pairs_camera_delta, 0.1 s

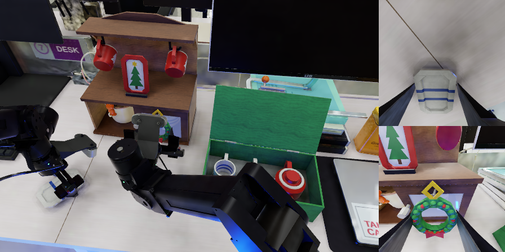R -86 11 700, 15 -60 79, 99 13 -9, 71. L -321 150 674, 5 65 75, 73 49 -48, 85. Camera 607, 0 -69 -72

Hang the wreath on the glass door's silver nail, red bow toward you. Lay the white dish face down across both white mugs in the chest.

R: position x=+3 y=+3 z=+11 rotation rx=-1.1 ry=+0.3 rz=-1.2 grip=-10 | L: rotation rx=+0.1 ry=+0.0 rz=+0.0 grip=+1
